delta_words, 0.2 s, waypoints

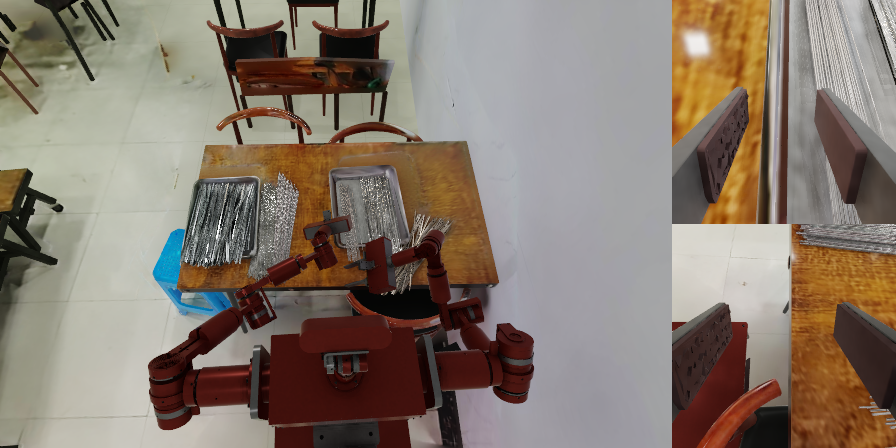R 41 1148 465, -73 68 1, -4 -6 100, 57. L -10 1225 731, 15 72 68, 96 -28 8, 36. Camera 1287, 0 87 50, 100 0 0

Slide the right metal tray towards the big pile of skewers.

R right 0 close 1 L down 13 tipaway 0 open 1
